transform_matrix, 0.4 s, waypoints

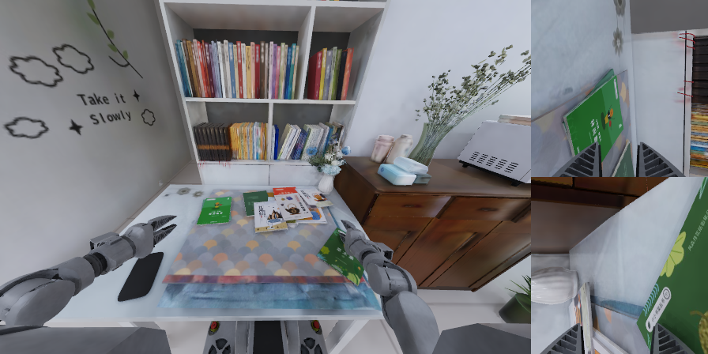R 380 -368 49, 89 -16 -42, -41 8 -91, 58. L 316 385 150, 91 -17 -37, 37 -7 93, 30. Base. Camera -120 24 609, 87 -2 -49, -1 -100 2
right matrix: -0.173 -0.411 0.895 0.380 -0.985 0.076 -0.156 -0.368 -0.004 -0.908 -0.418 0.049; gripper: 0.058
left matrix: 0.186 0.366 0.912 0.316 0.983 -0.071 -0.172 0.385 0.002 0.928 -0.372 0.150; gripper: 0.030
base: 0.000 0.000 0.000

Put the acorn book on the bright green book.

right matrix: -0.175 -0.404 0.898 0.381 -0.985 0.076 -0.157 -0.369 -0.005 -0.912 -0.411 0.044; gripper: 0.059
left matrix: 0.186 0.366 0.912 0.316 0.983 -0.071 -0.172 0.385 0.002 0.928 -0.373 0.150
